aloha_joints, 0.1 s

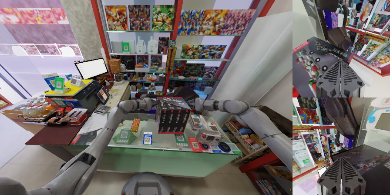R joints -57 -53 11 -102 159 -11 -46, 635 -339 267, 75 36 -56, -60 1 -80, 0. L joints 39 13 19 -102 -135 5 51, 639 -75 263, 58 -69 -43, 60 1 80, 0. Base. Camera 61 23 743, 81 0 -58, 0 -100 1
[0.673, 0.229, 0.333, -1.778, -2.359, 0.095, 0.886, 0.00, -1.001, -0.918, 0.184, -1.778, 2.772, -0.195, -0.809, 0.00, 0.000, 0.000, 0.000]

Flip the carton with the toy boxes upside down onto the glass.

[0.674, 0.235, 0.339, -1.787, -2.381, 0.090, 0.897, 0.00, -1.000, -0.922, 0.180, -1.781, 2.789, -0.207, -0.822, 0.00, 0.000, 0.000, -0.001]
